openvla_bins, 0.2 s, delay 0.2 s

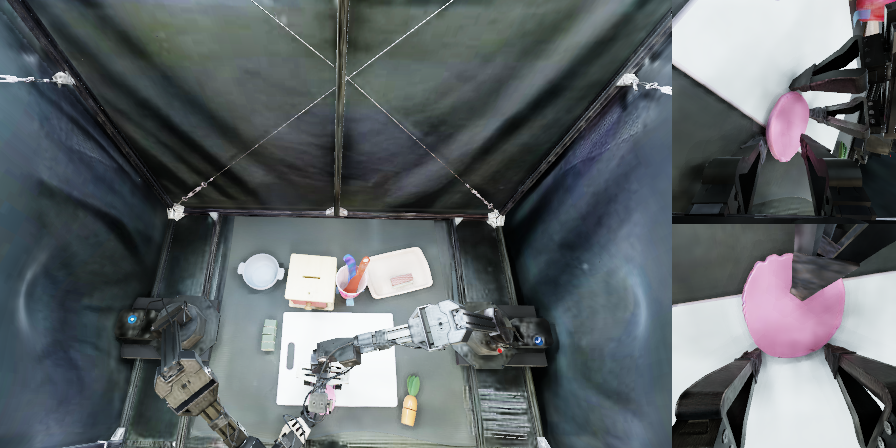R -36 484 1102, -3 71 70, -99 -11 7, 53. L -59 537 1069, 57 -21 79, 47 -71 -53, 32. Camera 1221, 1 -45 -89

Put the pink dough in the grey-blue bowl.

128 128 128 129 128 127 216 128 128 128 128 128 128 141
